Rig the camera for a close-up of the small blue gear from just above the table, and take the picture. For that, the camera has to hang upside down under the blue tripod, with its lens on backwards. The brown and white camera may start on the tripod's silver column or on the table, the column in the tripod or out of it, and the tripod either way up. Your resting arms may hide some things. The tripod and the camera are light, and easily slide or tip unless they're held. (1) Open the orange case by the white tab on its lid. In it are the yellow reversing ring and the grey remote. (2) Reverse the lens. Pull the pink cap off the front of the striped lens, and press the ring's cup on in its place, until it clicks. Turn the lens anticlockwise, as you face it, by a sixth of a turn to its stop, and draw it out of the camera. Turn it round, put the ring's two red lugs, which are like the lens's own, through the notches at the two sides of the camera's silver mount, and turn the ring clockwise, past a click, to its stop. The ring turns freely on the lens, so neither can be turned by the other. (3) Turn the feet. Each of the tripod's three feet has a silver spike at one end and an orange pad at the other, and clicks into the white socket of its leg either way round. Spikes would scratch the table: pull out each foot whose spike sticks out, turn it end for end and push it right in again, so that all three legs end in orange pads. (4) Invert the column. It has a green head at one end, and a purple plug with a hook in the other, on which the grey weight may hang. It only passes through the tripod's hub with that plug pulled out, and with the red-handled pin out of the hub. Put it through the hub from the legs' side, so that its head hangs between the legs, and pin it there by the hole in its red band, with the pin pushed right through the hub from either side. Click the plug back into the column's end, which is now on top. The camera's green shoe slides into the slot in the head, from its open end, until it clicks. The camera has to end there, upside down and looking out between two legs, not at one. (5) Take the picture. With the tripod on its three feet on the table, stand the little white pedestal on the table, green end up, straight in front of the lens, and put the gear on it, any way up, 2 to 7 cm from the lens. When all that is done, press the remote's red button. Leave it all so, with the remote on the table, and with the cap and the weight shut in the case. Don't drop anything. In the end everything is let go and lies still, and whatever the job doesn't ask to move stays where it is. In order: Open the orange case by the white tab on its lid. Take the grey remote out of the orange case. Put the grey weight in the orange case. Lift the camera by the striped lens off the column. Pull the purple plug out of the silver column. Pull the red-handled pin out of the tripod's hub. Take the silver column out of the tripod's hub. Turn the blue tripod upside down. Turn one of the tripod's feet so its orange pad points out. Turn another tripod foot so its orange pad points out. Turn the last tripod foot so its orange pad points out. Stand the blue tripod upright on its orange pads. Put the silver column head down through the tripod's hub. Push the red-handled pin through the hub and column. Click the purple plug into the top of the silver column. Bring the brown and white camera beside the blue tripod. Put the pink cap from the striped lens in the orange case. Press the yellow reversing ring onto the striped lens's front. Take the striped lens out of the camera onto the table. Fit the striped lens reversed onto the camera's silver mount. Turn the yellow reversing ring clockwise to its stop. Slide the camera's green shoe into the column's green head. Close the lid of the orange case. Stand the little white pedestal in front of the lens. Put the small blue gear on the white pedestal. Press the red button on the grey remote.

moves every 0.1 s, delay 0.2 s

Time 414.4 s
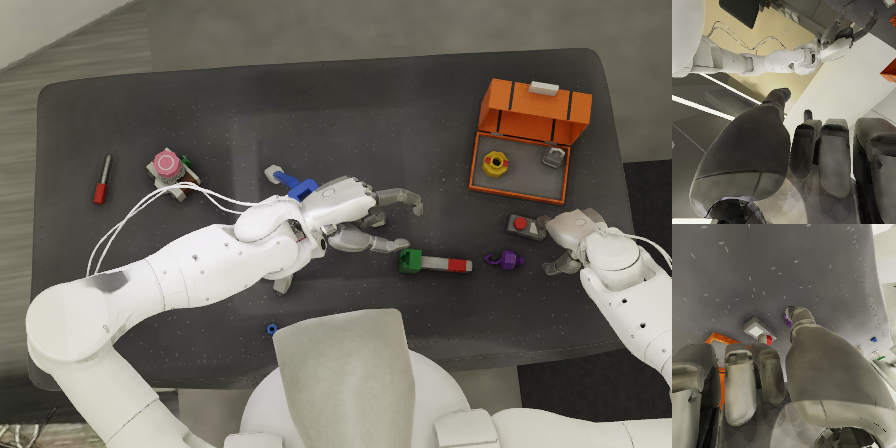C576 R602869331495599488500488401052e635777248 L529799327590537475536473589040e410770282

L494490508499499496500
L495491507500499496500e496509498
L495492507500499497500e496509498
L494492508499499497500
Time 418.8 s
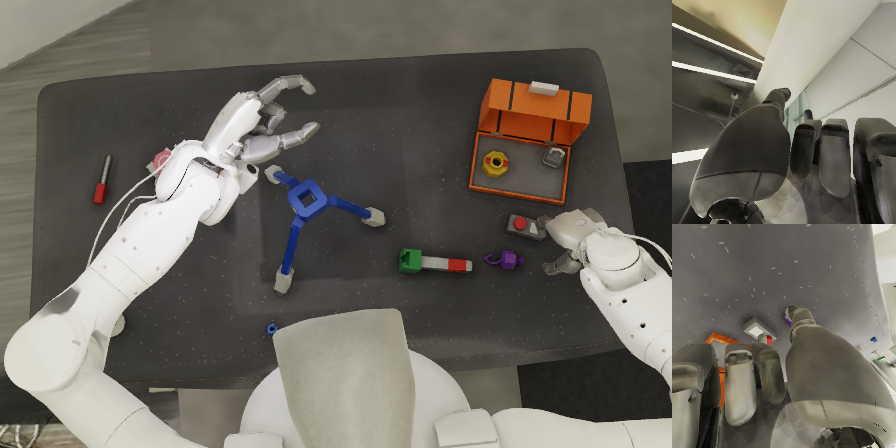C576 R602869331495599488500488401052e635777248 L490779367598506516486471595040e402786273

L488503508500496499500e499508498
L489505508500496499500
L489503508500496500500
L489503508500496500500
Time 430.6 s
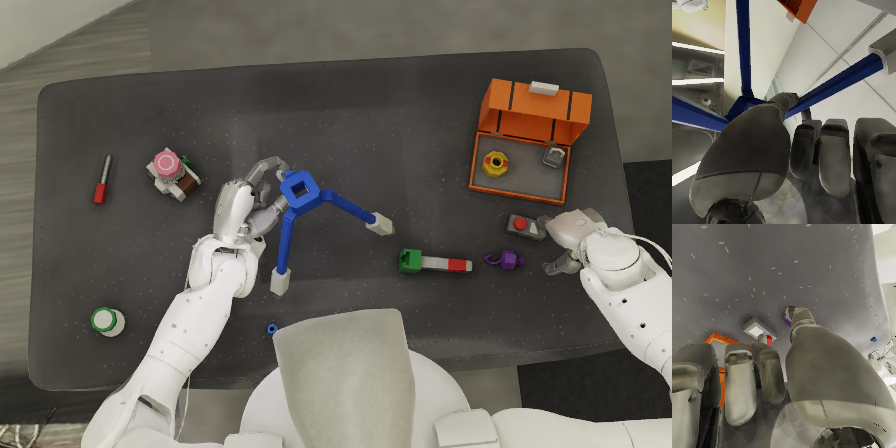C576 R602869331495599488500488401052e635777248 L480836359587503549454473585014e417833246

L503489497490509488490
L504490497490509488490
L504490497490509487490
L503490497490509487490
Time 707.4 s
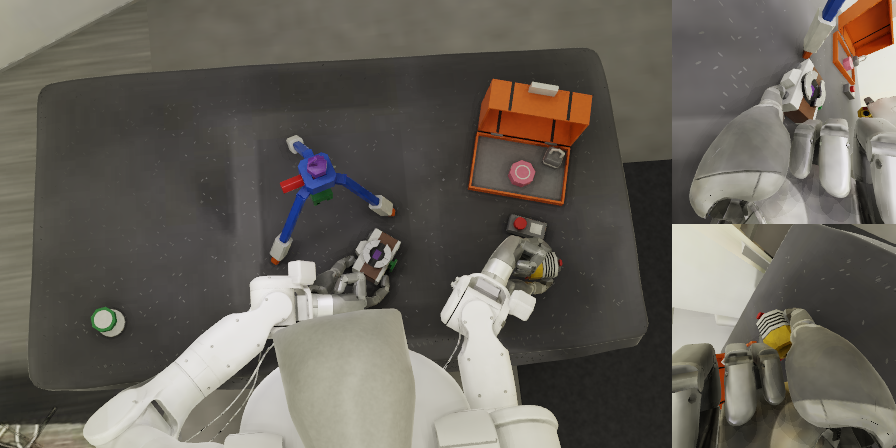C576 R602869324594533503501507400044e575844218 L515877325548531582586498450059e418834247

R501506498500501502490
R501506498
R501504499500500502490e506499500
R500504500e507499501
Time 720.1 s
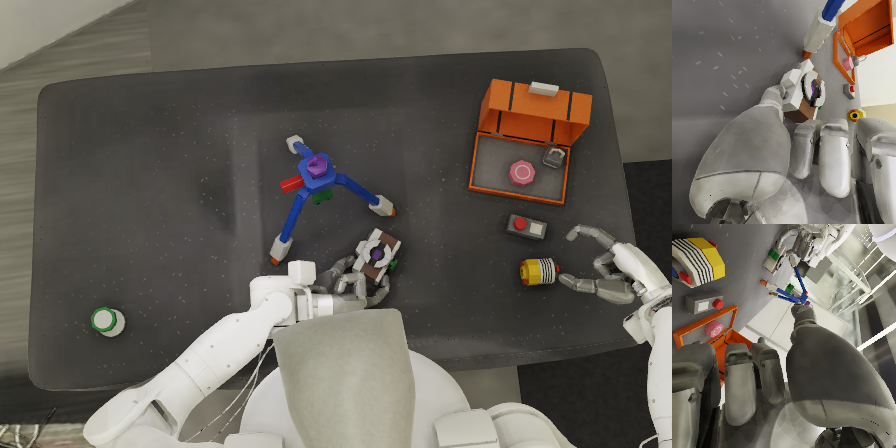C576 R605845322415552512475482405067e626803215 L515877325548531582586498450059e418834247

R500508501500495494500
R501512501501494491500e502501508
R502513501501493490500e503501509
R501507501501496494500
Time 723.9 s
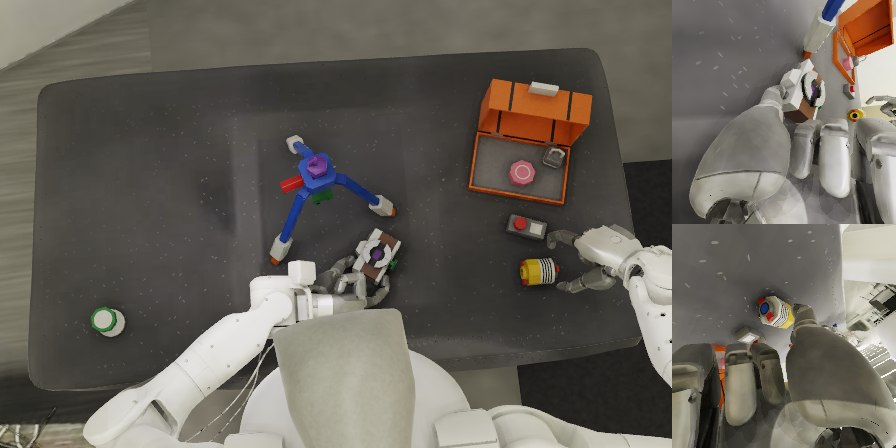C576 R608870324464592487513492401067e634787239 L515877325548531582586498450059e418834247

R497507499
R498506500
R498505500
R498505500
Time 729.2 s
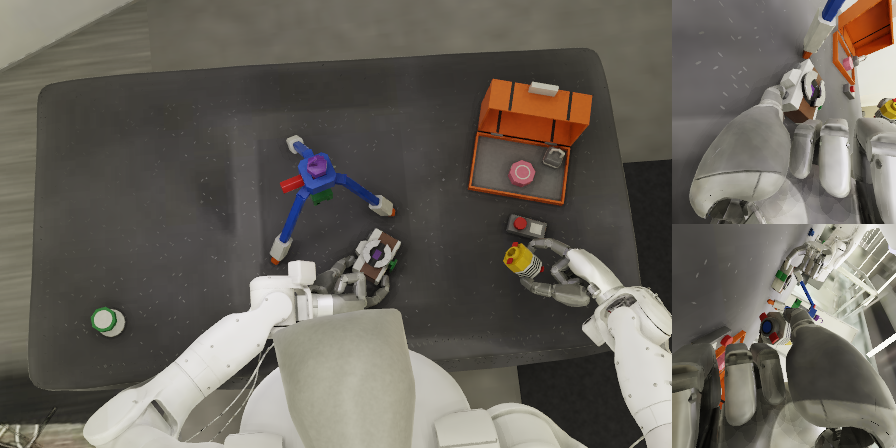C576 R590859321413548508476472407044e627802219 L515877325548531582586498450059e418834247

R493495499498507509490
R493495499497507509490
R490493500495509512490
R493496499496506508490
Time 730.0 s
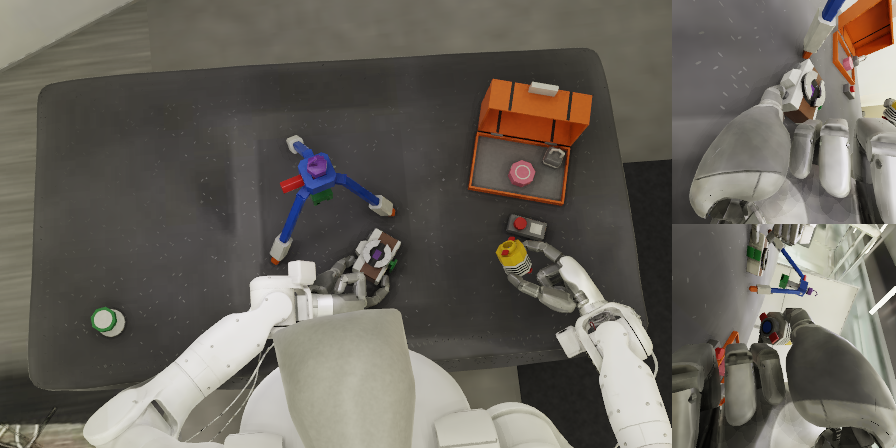C576 R582855321406523523468451419044e622807212 L515877325548531582586498450059e418834247

R489498503489506510490
R492498502492504507490
R492498502492504506490
R488497503489506509490
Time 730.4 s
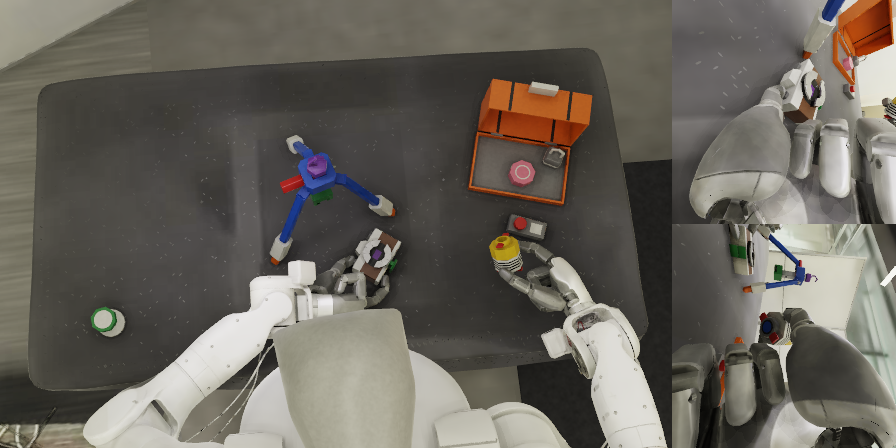C576 R579854322405517528468439427044e621808211 L515877325548531582586498450059e418834247

R491498502493504507490
R492498502493505507490
R489497504489507510490
R491498502492504507490
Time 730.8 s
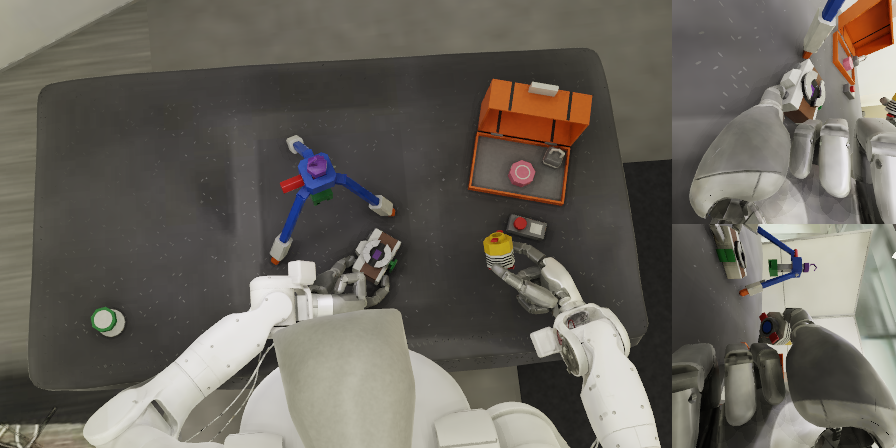C576 R575853323406510533470427439044e620810210 L515877325548531582586498450059e418834247

R491498502492504506490
R488497503489506509490
R492498502493504507490
R492498502492504507490
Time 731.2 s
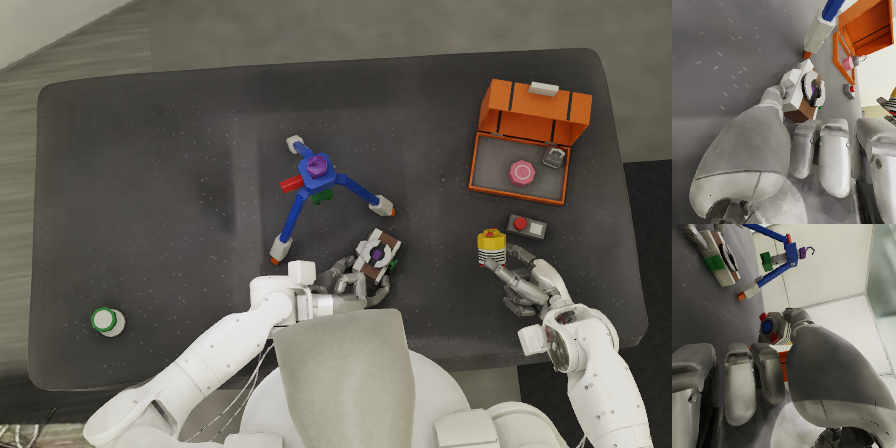C576 R570852324408504540476415453044e619811210 L515877325548531582586498450059e418834247

R488497504489506510490
R491497503493504506490e510491508
R492498502492504506490e514487511
R488499502488506509490
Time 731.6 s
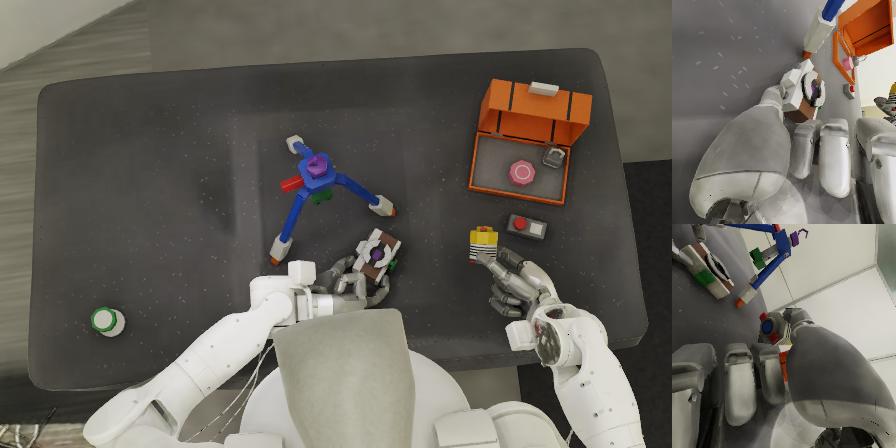C576 R567851325411499546482408464044e619812211 L515877325548531582586498450059e418834247

R491498502493504507490
R491497502492503506490e510491511
R488497502488504508490e514487516
R491498501492502505490
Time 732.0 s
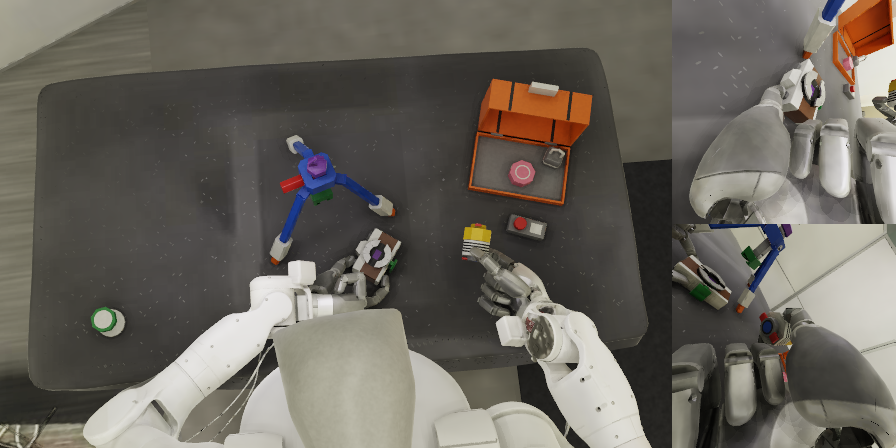C576 R563851326415497552491403479044e622810215 L515877325548531582586498450059e418834247

R492498501491502505490
R488497500486502507490e510490517
R490497500490501505490e513484519
R491498500491500504490
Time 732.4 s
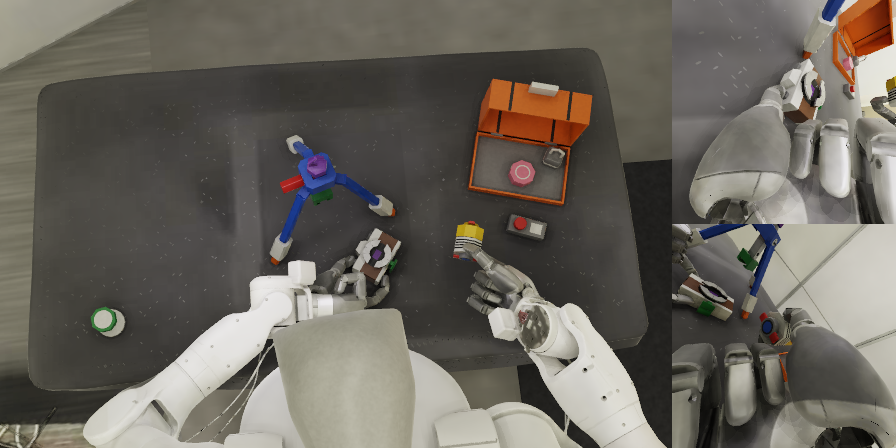C576 R558850327417498556501400497044e625807220 L515877325548531582586498450059e418834247

R488497500487501507490
R491496500490501505490e508489517
R490496500490500505490e510484521
R487497500486500506490
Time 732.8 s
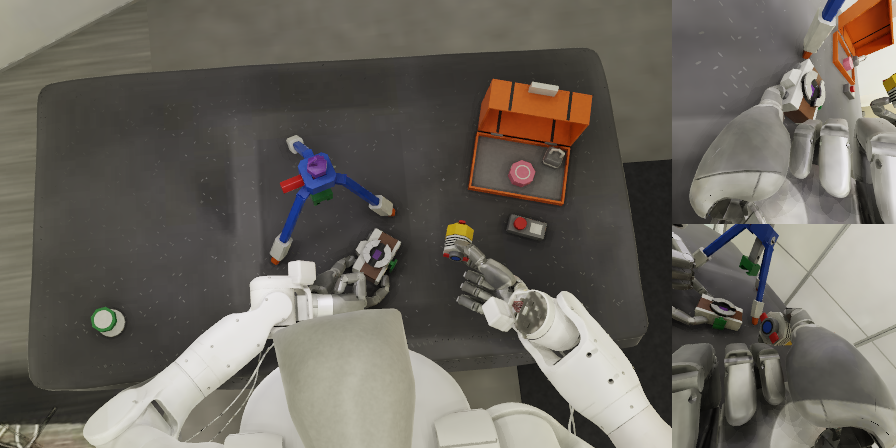C576 R555848327418500557508401511044e629804227 L515877325548531582586498450059e418834247

R491497501490500504490
R491497501491501505490
R488497500486501507490e506485523
R491497501490500505490e508478524
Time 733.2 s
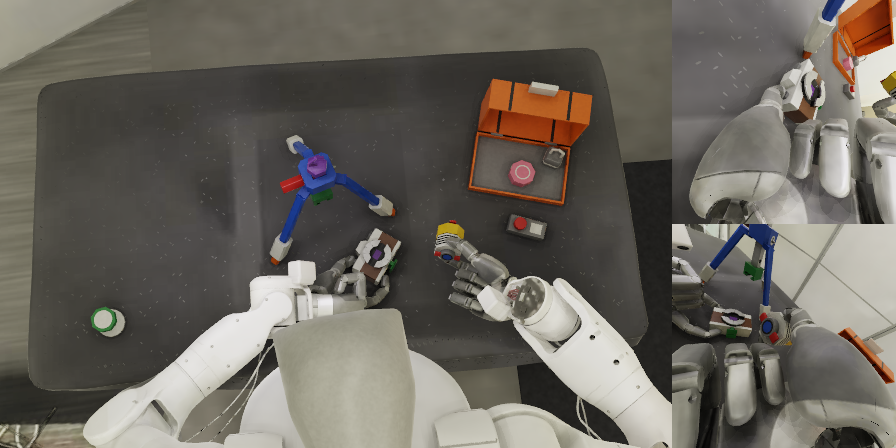C576 R550848327418504558516405528044e631800234 L515877325548531582586498450059e418834247

R492497501491500504490
R488496500487501506490
R491496501491501504490e502491516
R491498502490501505490e501494516
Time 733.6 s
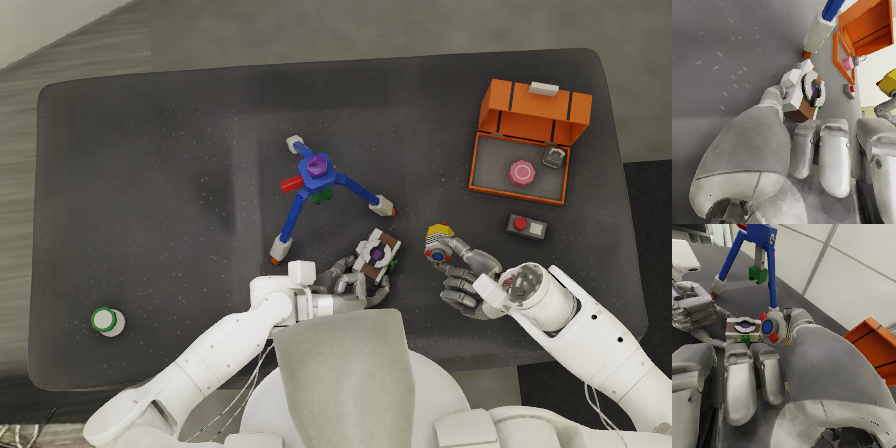C576 R545847326419507558524414545044e632797242 L515877325548531582586498450059e418834247

R489500502486502506490
R490498502491502505490
R490501502491502504490e496508510
R488504502487503505490e495510513
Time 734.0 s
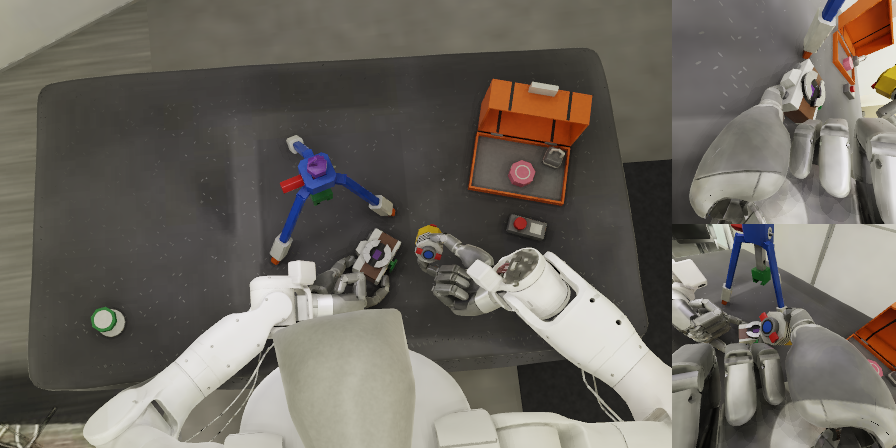C576 R542846327419510558531424557044e631799247 L515877325548531582586498450059e418834247

R490501503490502504490
R489502502490502504490
R488505502487503504490
R489504503489503504490e496503514
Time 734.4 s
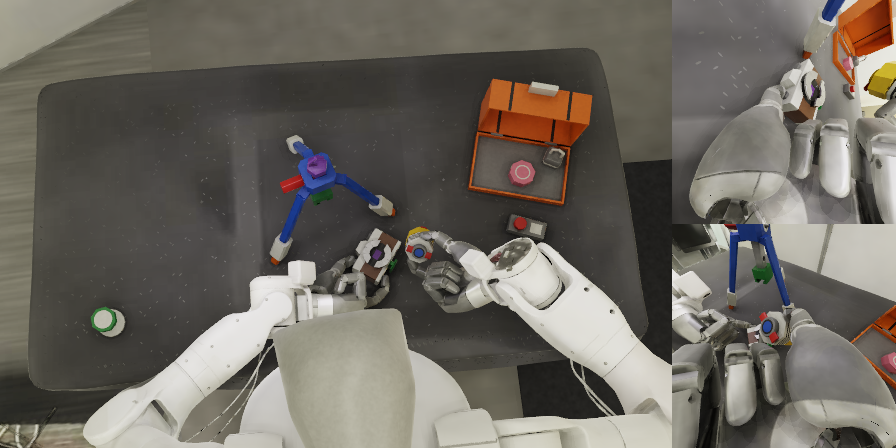C576 R537848328421516559537437568044e629803251 L515877325548531582586498450059e418834247

R489503503490503504490
R489503503488503504490
R490503503489503504490e498492518
R492503504491503503490
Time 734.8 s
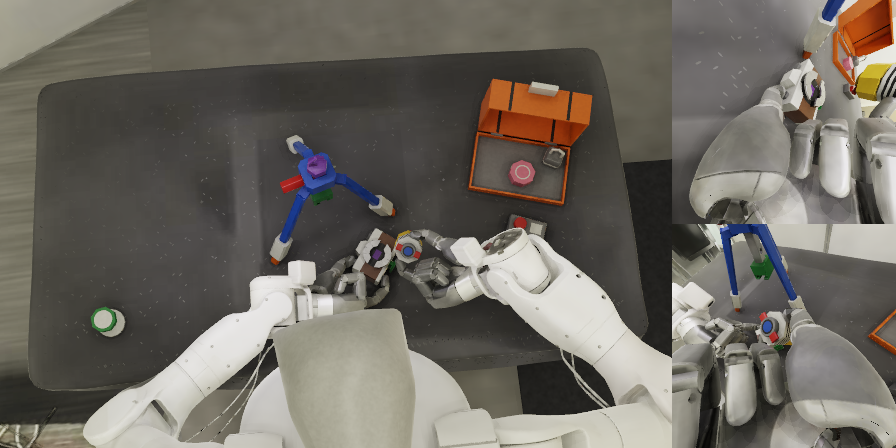C576 R532851328422523559544453576044e627805257 L515877325548531582586498450059e418834247

R491503503491502503490
R491503502491502503490
R493502502493502502490
R493502502494502502490
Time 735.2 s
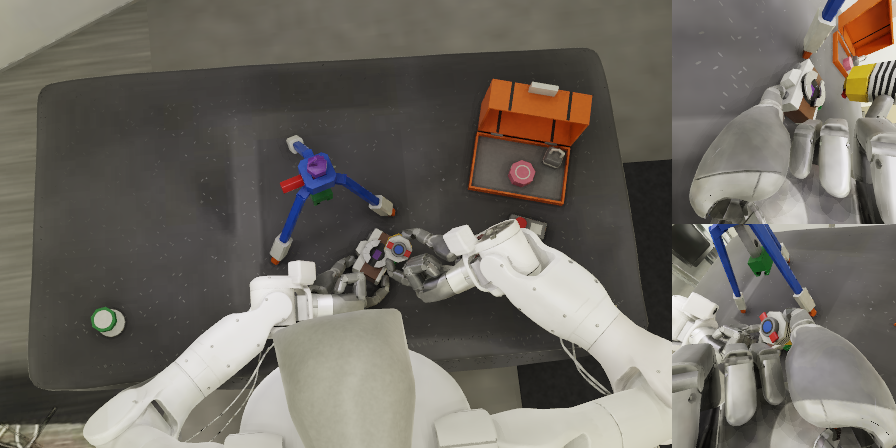C576 R529852329424528558549466580044e626803263 L515877325548531582586498450059e418834247

R493502502494502503490
R494502501494501503490
R494501501495501502490e498494510
R494500501495501502490
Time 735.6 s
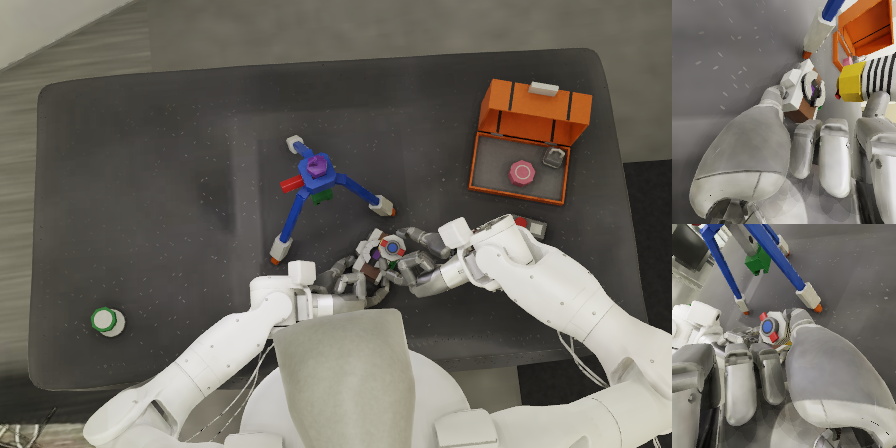C576 R527854330424531558552475582044e624803266 L515877325548531582586498450059e418834247

R496500502496501501490
R496501501497501501490
R497501501497501501490e499493508
R497501500496501501490e499490509
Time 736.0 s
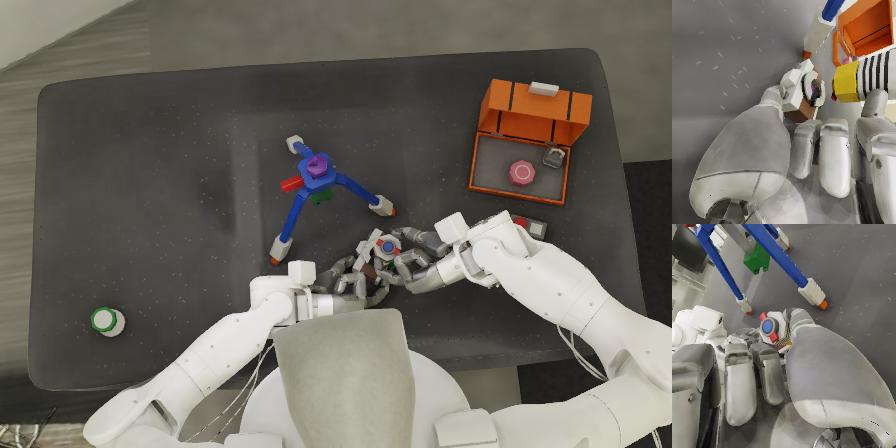C576 R525854330424533557554481582044e623802269 L515877325548531582586498450059e418834247

R497500502497501502490
R496501501497501502490
R496501500497501501490
R496501500496501501490e498493508
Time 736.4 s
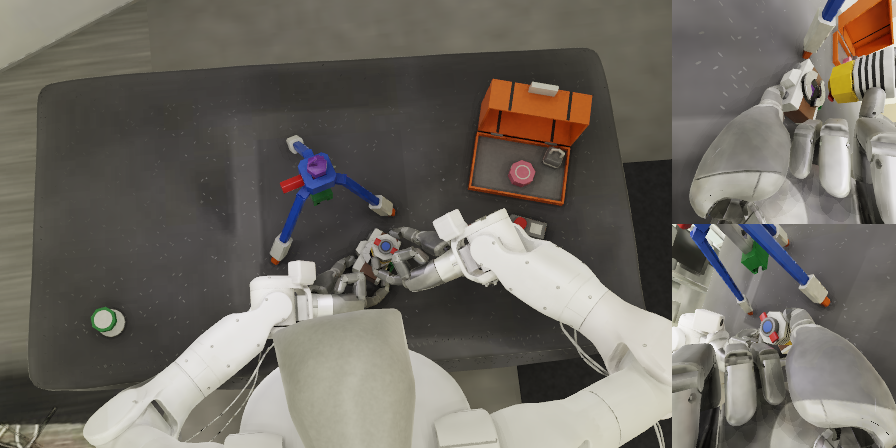C576 R524855330425534556555487582044e623800272 L515877325548531582586498450059e418834247

R496501501496501501490e498491510
R497499503497501501490
R496501501497500502490
R496501500497500502490
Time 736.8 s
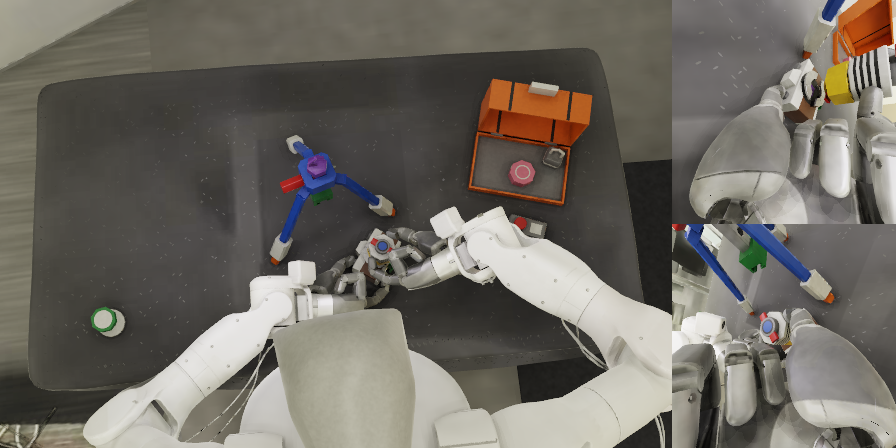C576 R522855331425536555557492582044e622799274 L515877325548531582586498450059e418834247

R497501500e498493507
Re499492506
R499498501
R500499500
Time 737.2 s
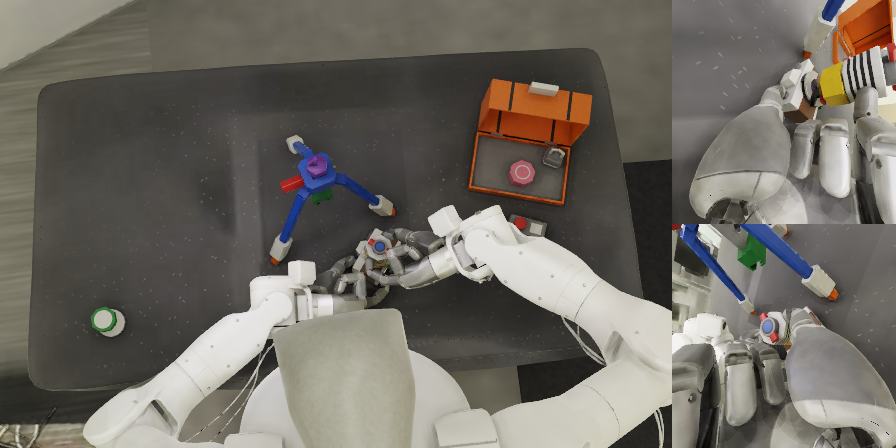C576 R521856331424537554557495582044e621798276 L515877325548531582586498450059e418834247

hold
R500501501
R499503501
R499504501
R499504501
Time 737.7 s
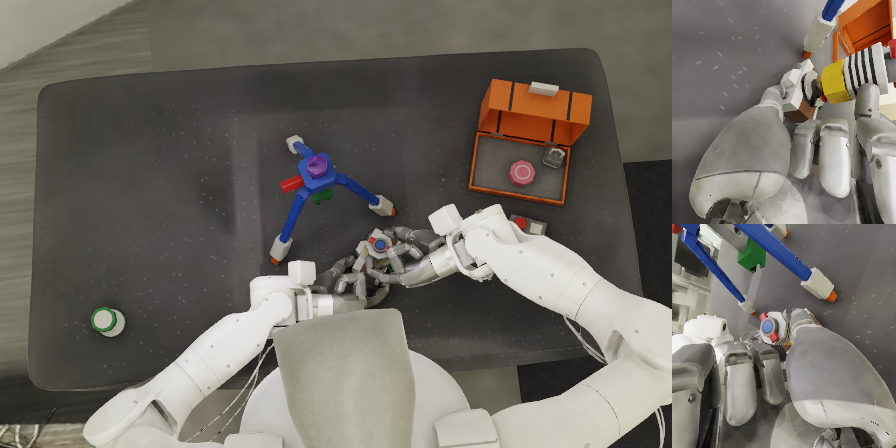C576 R521856331425537555557495582044e621797277 L515877325548531582586498450059e418834247

R499503501e499492506
R499502500e499490507
R499501502
R499503500
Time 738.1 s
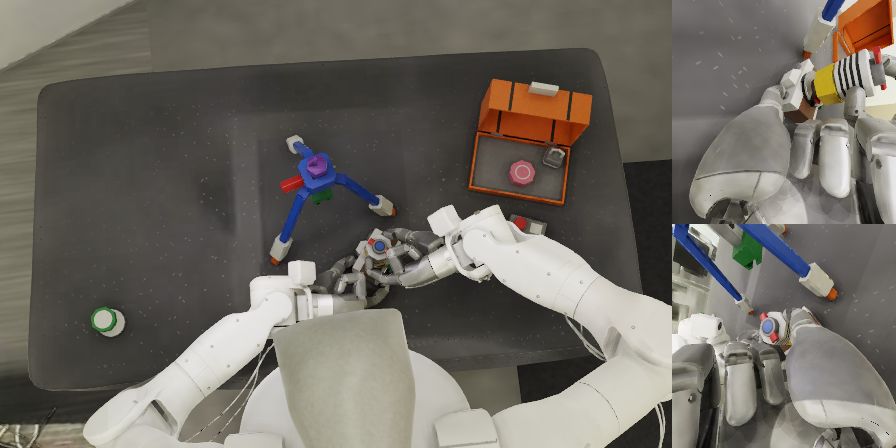C576 R521858331425537554557495582044e620796278 L515877325548531582586498450059e418834247

R499503500
R499503500
R499503500
R499503500e499493505
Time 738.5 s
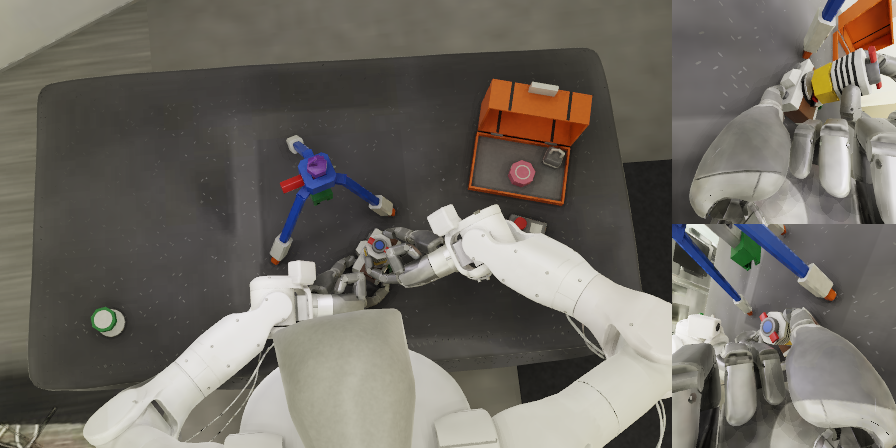C576 R521859332425537554557495582044e620796279 L515877325548531582586498450059e418834247

R499503500e499492505
R499501500
R499502500
hold
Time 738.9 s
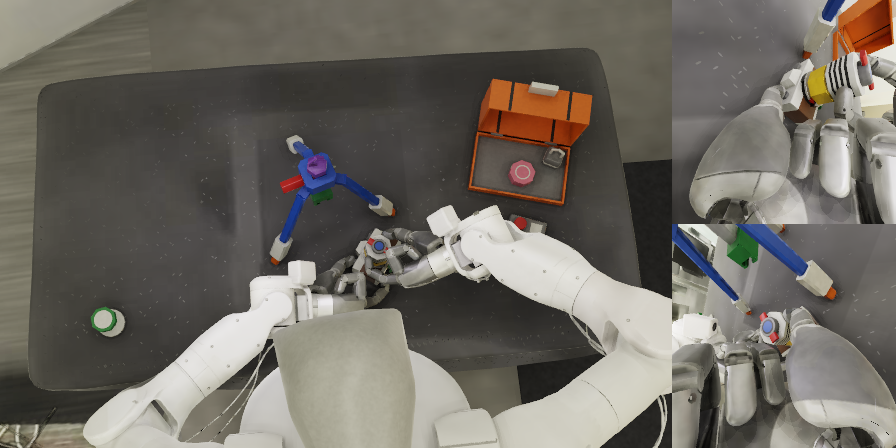C576 R521861332425537554557495582044e619794280 L515877325548531582586498450059e418834247

hold
hold
hold
R500500499501500500529
R500500499501500500529
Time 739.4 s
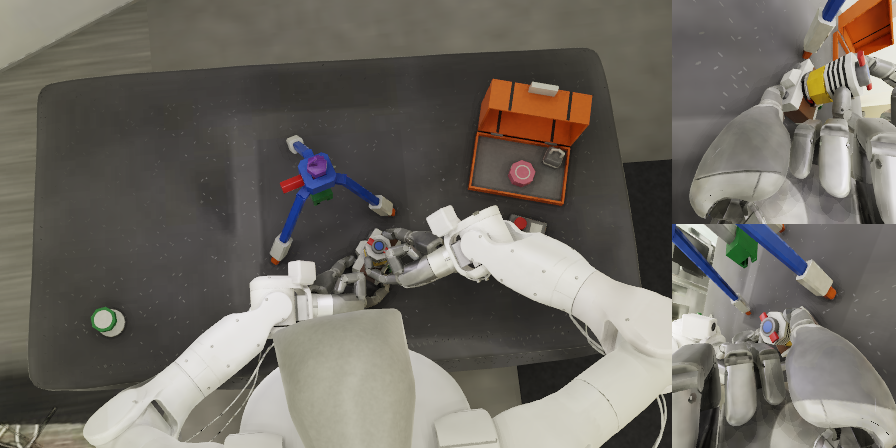C576 R521861332425537554557495582044e619795280 L515877325548531582587498450059e418834247

R500500500500500500518
hold
hold
hold
